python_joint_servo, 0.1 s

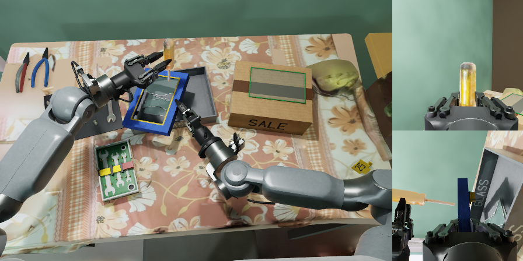R joints -7 49 -63 108 150 43 -7, 569 66 106, 84 52 -13, -5 -16 -99, 24. L joints 8 -38 27 -86 -64 2 27, 647 89 238, 58 -82 -3, -82 -58 0, 29. Camera 117 26 916, 41 -1 -91, -4 -100 0
right.servo_j([-0.116, 0.859, -1.097, 1.892, 2.620, 0.759, -0.116])
right.gripper.move(0.024)
left.servo_j([0.144, -0.657, 0.466, -1.505, -1.110, 0.043, 0.474])
left.gripper.move(0.029)

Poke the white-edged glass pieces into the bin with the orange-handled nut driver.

right.servo_j([-0.117, 0.862, -1.099, 1.889, 2.620, 0.758, -0.115])
right.gripper.move(0.000)
left.servo_j([0.152, -0.662, 0.471, -1.498, -1.103, 0.029, 0.472])
left.gripper.move(0.000)
